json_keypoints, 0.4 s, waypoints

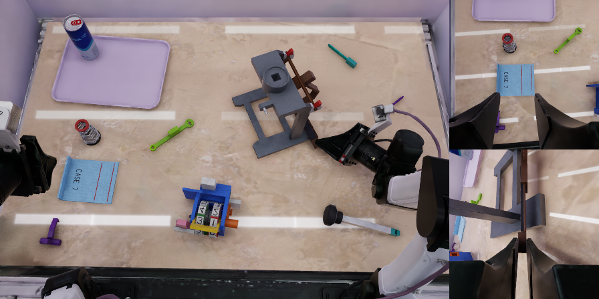R 373 -227 37, 70 67 -27, 23 -56 -80, 10. L 228 336 285, 82 -5 -58, -6 -100 0, 40. Camera 1 -10 907, 37 3 -93, 2 -100 -2
{"right": {"points": [289.1, -307.2, 69.2, 369.2, -219.0, 48.6, 375.9, -235.5, 25.0]}, "left": {"points": [130.3, 341.8, 353.8, 226.4, 305.9, 284.6, 230.0, 366.2, 284.6]}}

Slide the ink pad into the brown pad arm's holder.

{"right": {"points": [300.8, -300.9, 68.9, 383.1, -216.2, 44.5, 387.9, -230.7, 23.8]}, "left": {"points": [130.2, 341.8, 353.9, 226.4, 305.9, 284.8, 229.9, 366.2, 284.8]}}
